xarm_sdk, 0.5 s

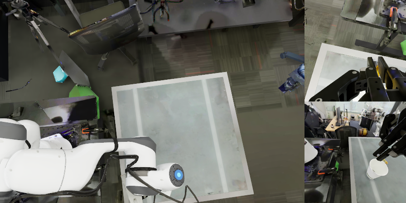R 380 -177 230, -53 -15 -84, -24 97 -2, 12. Camera 496 -25 1256, 2 18 -98, 99 -12 0
arm.set_servo_cartesian([380.4, -177.1, 230.0, -178.5, -33.3, -166.9])
arm.set_gripper_position(119)

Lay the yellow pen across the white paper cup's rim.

arm.set_servo_cartesian([363.6, -169.5, 191.4, -179.4, -9.3, -170.5])
arm.set_gripper_position(0)
